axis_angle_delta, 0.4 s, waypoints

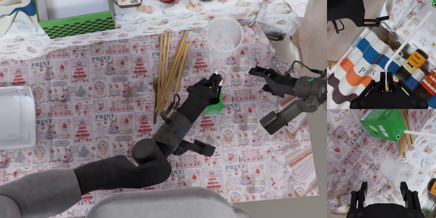R 392 -296 151, 42 49 -76, 51 57 65, 63. L 381 -168 256, 71 -68 -18, 44 63 -64, 4. Camera 85 -10 1309, 21 -2 -98, -10 -99 0

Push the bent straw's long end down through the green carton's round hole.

right gripper: 6.3
left position: 0.5 -1.1 -0.4; rotation: 0.30 -0.93 -0.19 5.0; gripper: 0.1
